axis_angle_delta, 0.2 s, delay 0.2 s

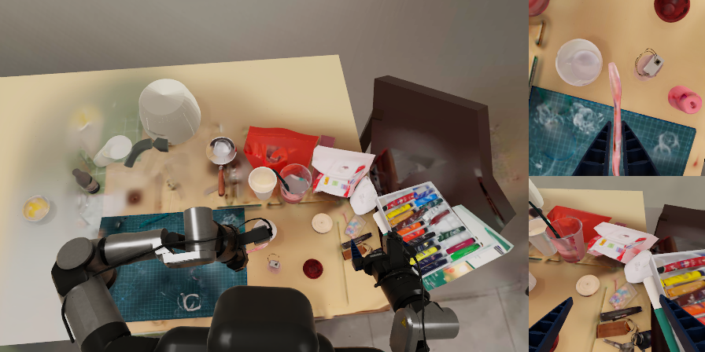R 345 -309 176, 80 23 -56, 27 -96 0, 101. L 309 40 110, 12 -32 -94, -93 -37 1, 11. Camera 66 -34 1246, 39 2 -92, 5 -100 0

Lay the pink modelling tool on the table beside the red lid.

left position: 3.0 -10.5 -0.6; rotation: 0.09 -0.02 -1.00 2.4; gripper: 0.0
